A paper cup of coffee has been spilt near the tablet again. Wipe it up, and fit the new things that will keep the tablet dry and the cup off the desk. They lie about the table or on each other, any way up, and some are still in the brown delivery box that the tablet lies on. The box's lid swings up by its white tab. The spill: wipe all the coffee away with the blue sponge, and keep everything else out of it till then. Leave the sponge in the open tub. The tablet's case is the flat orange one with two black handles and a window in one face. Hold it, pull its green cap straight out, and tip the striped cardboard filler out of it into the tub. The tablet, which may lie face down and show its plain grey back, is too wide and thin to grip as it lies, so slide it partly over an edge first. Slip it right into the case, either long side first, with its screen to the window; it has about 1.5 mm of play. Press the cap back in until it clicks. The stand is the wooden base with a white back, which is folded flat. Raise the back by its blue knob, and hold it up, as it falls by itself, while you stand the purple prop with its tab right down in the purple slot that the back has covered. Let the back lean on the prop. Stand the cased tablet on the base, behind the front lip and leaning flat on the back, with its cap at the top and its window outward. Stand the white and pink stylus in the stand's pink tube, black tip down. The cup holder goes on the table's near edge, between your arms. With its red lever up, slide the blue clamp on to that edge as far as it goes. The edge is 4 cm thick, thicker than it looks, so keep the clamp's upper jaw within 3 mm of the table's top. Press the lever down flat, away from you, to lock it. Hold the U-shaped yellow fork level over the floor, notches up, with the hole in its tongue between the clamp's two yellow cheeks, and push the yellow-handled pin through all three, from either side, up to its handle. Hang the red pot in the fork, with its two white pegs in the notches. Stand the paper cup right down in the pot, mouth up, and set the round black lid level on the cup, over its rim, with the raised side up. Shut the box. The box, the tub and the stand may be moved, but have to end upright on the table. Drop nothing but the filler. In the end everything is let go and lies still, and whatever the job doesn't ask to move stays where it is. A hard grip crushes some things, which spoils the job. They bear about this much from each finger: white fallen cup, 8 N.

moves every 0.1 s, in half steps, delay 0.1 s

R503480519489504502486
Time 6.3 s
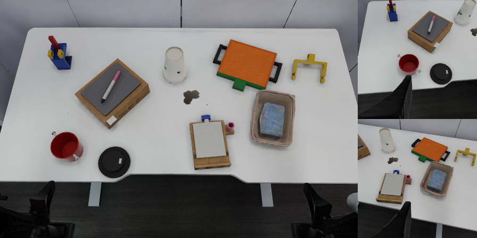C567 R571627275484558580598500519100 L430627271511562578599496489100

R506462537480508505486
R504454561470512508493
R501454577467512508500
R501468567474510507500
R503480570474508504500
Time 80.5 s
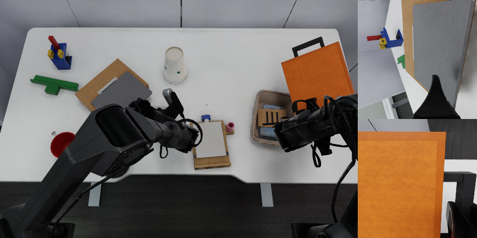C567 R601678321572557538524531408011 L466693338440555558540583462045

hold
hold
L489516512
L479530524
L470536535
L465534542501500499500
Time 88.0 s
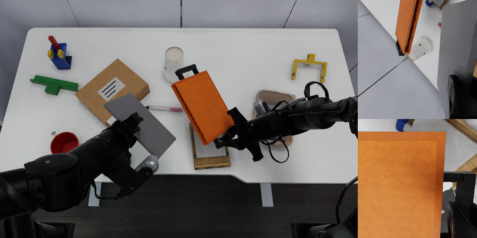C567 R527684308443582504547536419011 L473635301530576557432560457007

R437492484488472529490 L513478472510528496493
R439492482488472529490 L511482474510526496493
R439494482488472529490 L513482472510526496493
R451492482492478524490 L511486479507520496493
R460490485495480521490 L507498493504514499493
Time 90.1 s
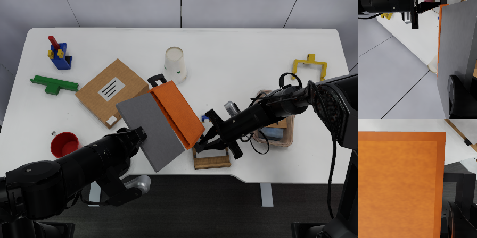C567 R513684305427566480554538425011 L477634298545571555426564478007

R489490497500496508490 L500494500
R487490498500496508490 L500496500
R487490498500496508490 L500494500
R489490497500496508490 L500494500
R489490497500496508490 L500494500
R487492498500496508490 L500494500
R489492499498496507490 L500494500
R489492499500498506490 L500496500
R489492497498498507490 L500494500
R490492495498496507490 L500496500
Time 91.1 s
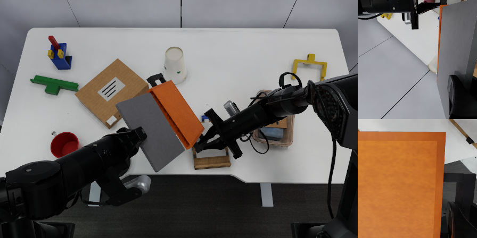C567 R513684305427565480554538425011 L477633298545571555426564479007

R490492495498498507490 L500496500
R490492495498498507490 L500496500
R490492495498496507490 L500496500
R490492495498496507490 L500496500
R489492497498498507490
R490492495498498507490
R490492495500496506490
R490492495500496506490
R490492495498498507490
R492492497498498507490
R492492497500498506490
R490492495498496507490
R490492495498496507490
R489492497498498507490
R490492495500498506490
R490492495500496506490
R490494495498498507490
R492492497498498507490
R492492497500498506490
R490492495500496506490
R490494495498496507490
R490492495498498507490
R490492495500498506490
R490492495500496506490
R490494495498496507490
R492494497498498507490
R490492495500498506490
R490492495500496506490
R490492495498496507490
R492494497498498507490
R490492495500498506490
R490492495500496506490
R490494495498496507490
R492492497498498507490
R490492495500498506490
R490494495500496506490
R490492495498496507490
R492492497498498507490
R492492497500498506490 L500508503
R490494495500496506490 L500514506499502499493
R490494495498496507490 L500520506
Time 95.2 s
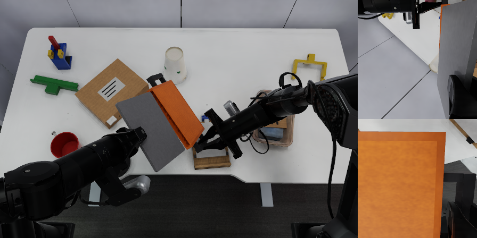C567 R513684305427565480554538425011 L477633298546570555426565480007

R490492495498498507490 L500516506
R490492495500498506490 L500516508500500500493
R490494495500496506490 L500518508499500499493
R490494495498496507490 L498520510
R492492497498498507490 L500514508499500499493
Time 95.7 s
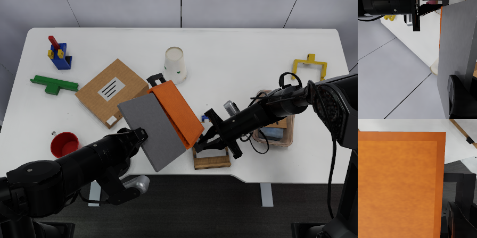C567 R513684305427565480554538425011 L477636299548569554428566481007

R492492497500498506490 L500506506
R490492495500496506490 L501502504
R490492495498496507490 L498504504
R490492495498498507490 L498504504
R490492495500498506490 L498504504
R490492495500496506490 L498504504
R490494495498496507490 L498504504
R492492497498498507490 L498504504
R492492497500498506490 L498504504
R490494495500496506490 L498504504
R490494495498496507490 L498504504
R490492495498498507490 L500504503
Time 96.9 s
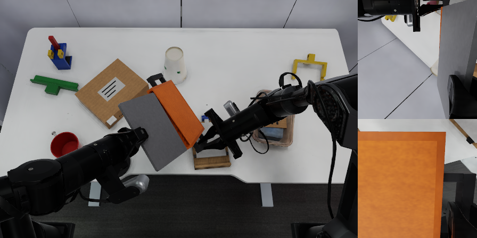C567 R513684305427565480554538425011 L477636299549568554428567481007

R490492495500498506490 L500504503
R490492495500496506490 L500504503
R490494495500496506490 L501514507
R492492497498498507490 L499526511498498504493
R492492497498498507490 L499530511
R490492495500496506490 L497526508
R490492495500496506490 L494516505
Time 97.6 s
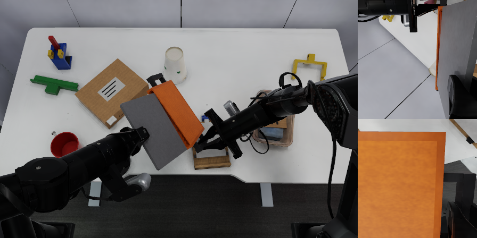C567 R513684305427565480554538425011 L477639300548569554427566481007

R490492495498498507490 L491510502499500499493
R492492497498498507490 L489508502
R490494495500496506490 L486508499501498499493
R490492495500496506490 L486508502501496501493
R490492495498498507490 L487508506498494504493
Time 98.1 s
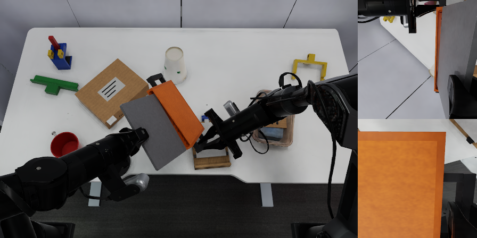C567 R513684305427565480554538425011 L477641301550568554428567482007

R492492497498498507490 L498502510495492510493
R492492497500498506490 L509498510491492514493
R492492497500498506490 L514494512489488515493
R492492497498498507490 L514494509488490516493
R492492497500496506490 L512494508488490516493
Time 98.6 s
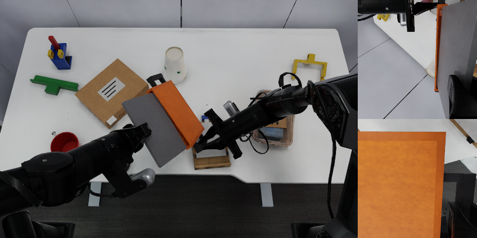C567 R513684305427565480554538425011 L478639302544573553425562477007

R492492497500496506490 L512494508489494515493
R492492497498498507490 L510498505491494511493
R492492497500498506490 L511498503492496509493
R492492497500498506490 L512496505494496511493
R492492497498498507490 L511494503494496511493
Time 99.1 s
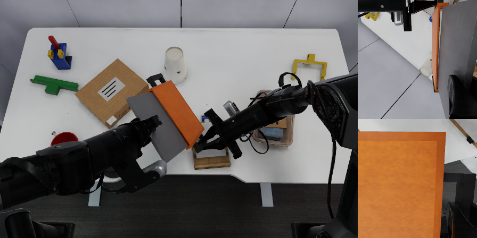C567 R513684305427565480554538425011 L481638303536579550422555470007

R492492497500496506490 L505496503495496507493
R492492497500496506490 L501496501499498501493
R492492497498498507490
R492492497498498507490
R492492497500496506490
R492492497500496506490
R492492497498498507490
R492492497498498507490
R492492497500496506490
R492492497500496506490
R492492497498498507490
R492492497498498507490
R492492497500496506490
R492492497500496506490
R492492497498498507490
R492492497498498507490 L500500506500498503493
R492492497500496506490 L499500511501496504493
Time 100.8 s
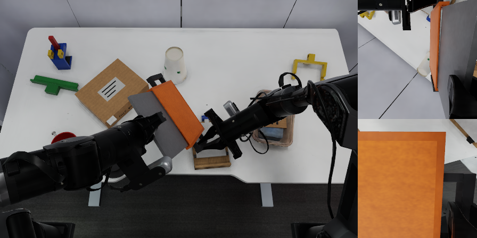C567 R513684305427565480554538425011 L482637304533581549421552468007

R492492497500496506490 L500510506504494507493
R492492497500496506490 L499522499507492510493
R492492497501496507490 L499524499509492510493
R492492497501496507490 L499524499511492509493
R492494497501496507490 L500528506507494505493
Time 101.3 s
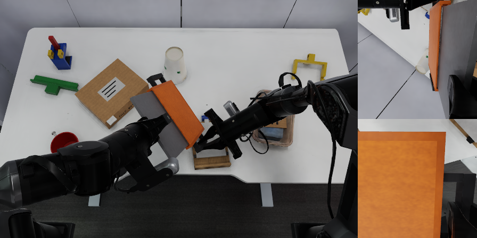C567 R513684305427565480554538425011 L483639304528580553420550466007

R492492497500496506490 L502530511504494502493
R492492497500496506490 L503536519
R492492497498496507490 L504540523
R492492497498496507490 L508544527
R492492497500498506490 L510548532
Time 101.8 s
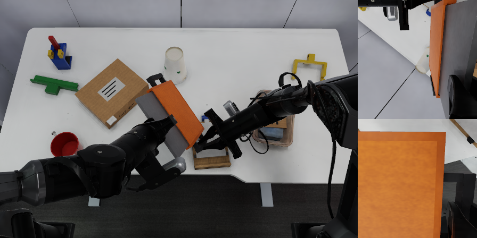C567 R513684305427565480554538425011 L486644307526579556421551466007

R492492497500498506490 L511544533
R492492497500496506490 L514536531500500497493
R492492497500496506490 L511528528
R492492497498498507490 L510524523
R492492497500498506490 L509518519
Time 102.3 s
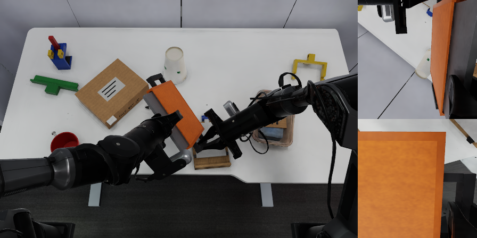C567 R513684305427565480554538425011 L488651313526579556421551466007

R492492497500496506490 L508516517
R492492497500496506490 L506514516
R492492497498498507490 L506512516
R492492497498498507490 L505508512
R492492497500496506490 L500504506
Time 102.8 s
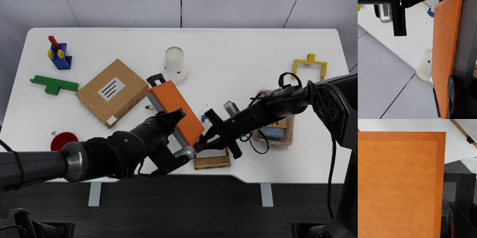C567 R513684305427565480554538425011 L490655315526579556421551466007

R492492497500496506490 L496500501
R492492497500498506490 L494500500
R490492495498496507490 L494500500
R490492495498496507490 L496500501
R492492497500496506490 L496500501
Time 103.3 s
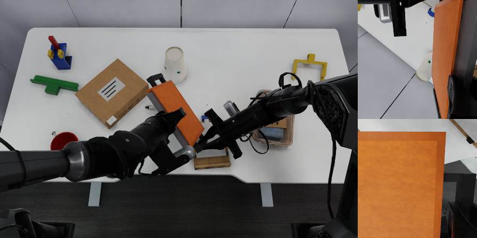C567 R513684305427565480554538425011 L490655316526579556421551466007

R490492495500496506490 L494500500
R490492495500498506490 L494500500
R492492497500496506490 L494500500
R492492497500496506490 L494500500
R492492497498498507490 L496500501
R492492497498498507490
R490492495500496506490
R490492495500496506490
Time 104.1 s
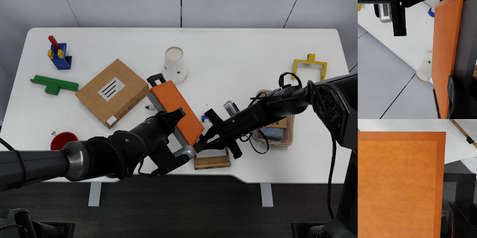C567 R513684305427565480554538425011 L490655316527579556421551466007

R492492497500496506490
R492492497500498506490 L497498500501500501517
R492492497498498507490 L497498500501500501517
R492492497500496506490 L499500499501500501513
R490492495500496506490
R490492495501496507490 L497504500
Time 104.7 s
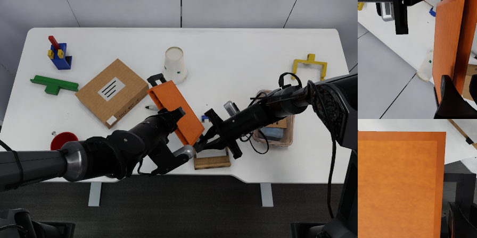C567 R513684305427565480554538424011 L490654316528578556422552466023

R490492495500496508490 L497504500
R490490495501496507490 L496506498
R490490495501496507490 L496504498
R490490495501496507490 L496504498
R490492495501496507490 L485484481
R490490495501496507490 L475464460498500504500
R490492495500496506490 L473464455498500507500
R490492495498496507490 L453490475490488501539
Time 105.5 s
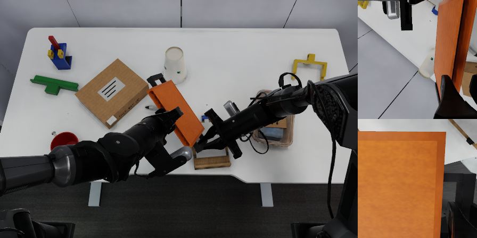C567 R513684305427565480554538425011 L488649313529577557422553467023

R492492497498496507490 L434514495484474491539
R492492497498498507490 L423532513480464486524
R492492497500498506490 L422542524478460485505
R492492497500496506490 L450532516484472488500
R492492497500496506490 L453538513482472489500
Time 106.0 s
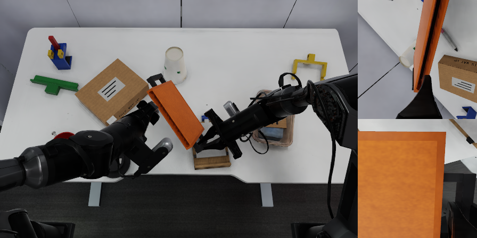C567 R513684305426565480554538425011 L475651314523580555434554448061

R492492497500498506490 L450546516482470489500
R492492497500498506490 L457542512484476491500
R492492497500496506490 L453544513484472491500
R492492497500496506490 L445546517482468489500
R479480522506492497490 L436550522480462486500
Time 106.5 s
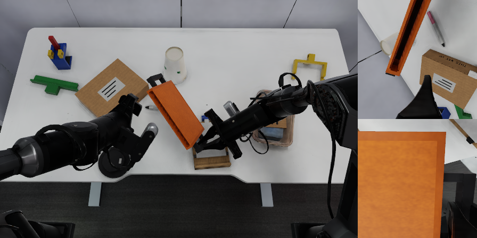C567 R513684305426565480554538425011 L466657318520583552450554432061

R468470548512488486490 L436550522481460485500
R472472544512490486490 L457538512485472489500
R469468552517492482490 L463536509486474488500
R467464559518496478490 L457536512486472488500
R468466561517498480490 L460534509488474489500
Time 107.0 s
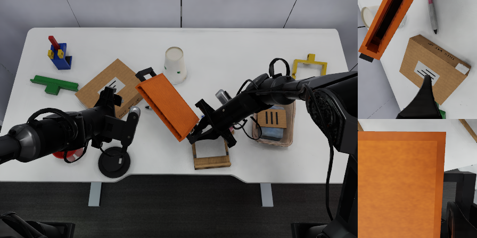C567 R509682312434573480561536430011 L455663323516586549473552419061

R467462568521502478490 L458534513488472489500
R463460573524506476490 L456534520488470487500
R470464565522508480490 L464530519491474487500
R466466573524516479490 L462528526492472485500
R463468582527520479490 L457528533491468481500
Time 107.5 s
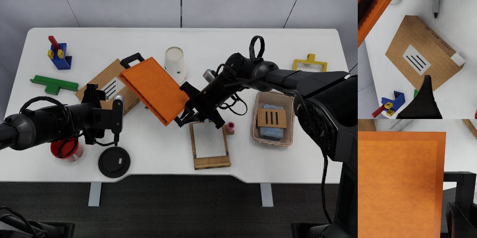C567 R503678323448585489567532433011 L446668326514587547494548412061

R469474568522518486490 L467522527495476486500
R468474572525520489490 L465526524494474484500
R466474576528524486490 L458532525491468481500
R471476566525522491490 L466528519494472484500
R470472562523520496490 L461528522494468481500
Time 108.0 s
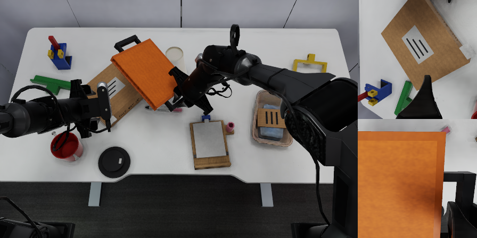C567 R497675334460591505563532429011 L438673331514588546516544412061

R468470561524518500490 L450532526494464478500
R479472548520514501490 L440538532493458474500
R487474533514510504490 L436540533494456473500
R492478524510504505490 L437540535496458471500
R490478522510502505490 L437542535497460473500
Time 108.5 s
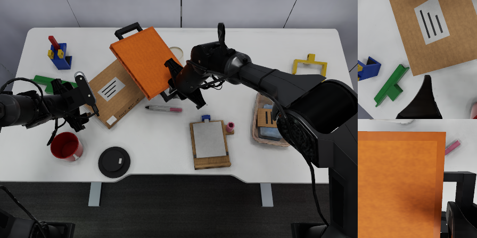C567 R495674340464592514558534426011 L427679336515587547546536419061

R487478522510502505490 L434542535499460472500
R487478522510502505490 L434542535500462473500
R489478521510502505490 L433542536502462472500
R489478521510502505490 L433542536503462470500
R489478521510502505490 L456530523503476479500
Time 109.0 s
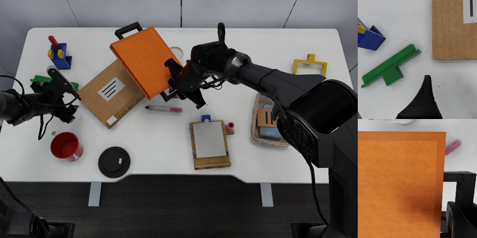C567 R495674340464592514558534426011 L413687343516584552573525436061

R489478521510502505490 L456530523505476479500
R489478521510502505490 L449534527506474476500
R489478521510502505490 L459530523504478480500
R490480519510502505490 L452530524505476479500
R491484516507502505490 L447534528508476476500
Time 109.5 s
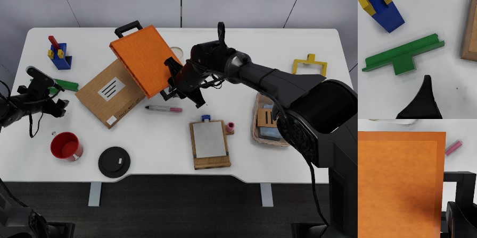C567 R495673341464592515557535426011 L402692348518580557586516452061

R494488511505502503490 L455530524507480481500
R495490507 L456530523508480482500
R497492505 L461528522508482482500
R497492505 L461528522508484482500
R496492504 L464524519508484485500
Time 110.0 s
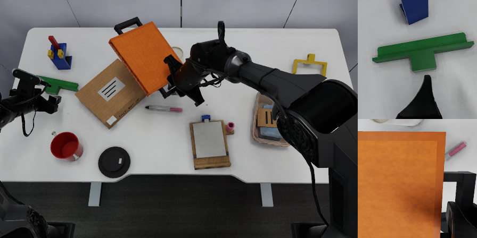C567 R494672342464592517557536426011 L393698353519574564593507465061

R496492504 L471520515508488488500
R496492504 L479518513506490489500
R497492503 L482516510505492490500
R497492503 L485516511503492492500
R497492503 L484514509505492493500
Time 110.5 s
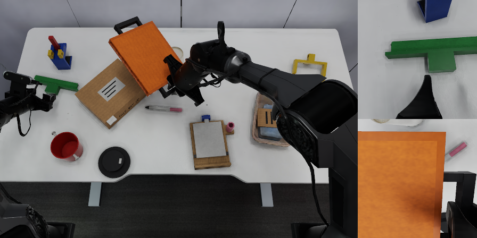C567 R494672342463591517556537426011 L388701356519570569596501472061

R497492503 L485514508505494493500
R497494503 L490512507503496495500
R497494503 L497508503
R499496501 L504506499500500500500
L506506497
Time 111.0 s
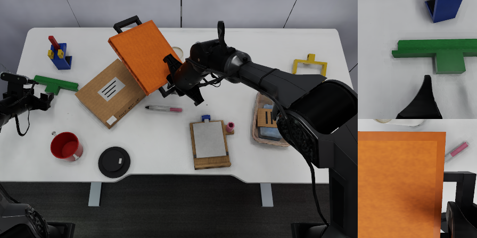C567 R494672342463591518556537426011 L385702357518569570597499475061

L504506499
L504506499
L504506499
L504506499
L506506497
L504506499
L504506499
L506506497
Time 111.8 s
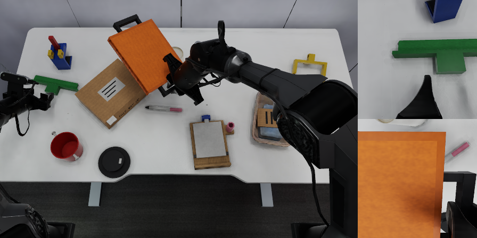C567 R494671342463591519556538426011 L385702357518569570597500475061

L506506497
L504506499
L506506497
L506506497
L508522512497498497500
L510536523
L507532523
L509530525
L506528524
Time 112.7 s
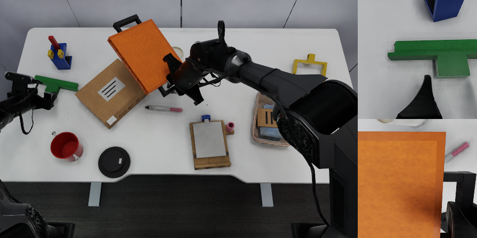C567 R494671342463591519556538426011 L386706360519569570597499475061

L506526524
L506524522
L506522519
L505520517
L503520516499496499500
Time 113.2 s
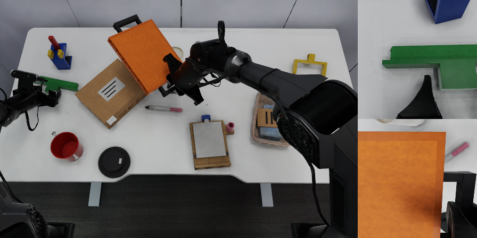C567 R494671342463591519556538426011 L387710364519569570597499475061

L504518513
L502510509500498497500
L501500504501500499500
L501498501501500499460
L501500501500502500460
